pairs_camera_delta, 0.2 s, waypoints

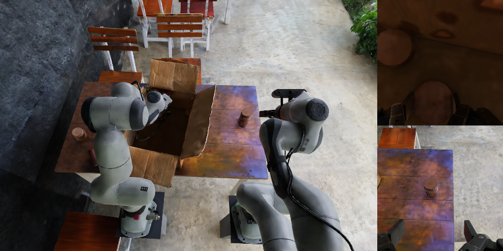R 382 -49 993, 3 -1 100, 100 0 -3, 87. L -180 -61 1426, -1 22 97, 100 -1 1, 60. Camera 1242, 0 -49 -87

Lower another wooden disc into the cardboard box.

L: position x=+0 y=-6 z=+1 rotation rx=+0.7 ry=-0.3 rz=-1.0 grip=-20
